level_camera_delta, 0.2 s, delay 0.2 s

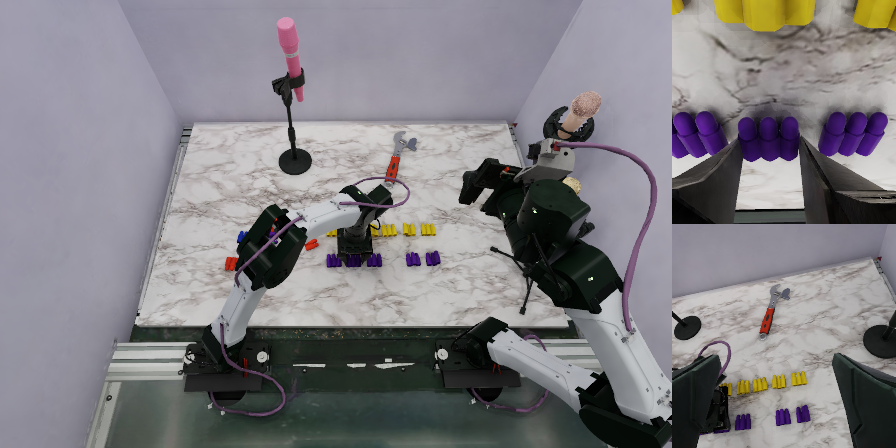R 291 544 420, 3 15 99, 98 18 -6, 87. L 52 929 433, -1 100 8, 100 1 3, 40. Camera 947, 0 86 51, 100 0 0

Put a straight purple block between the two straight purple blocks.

R500500500500500500501 L502500500500500499488
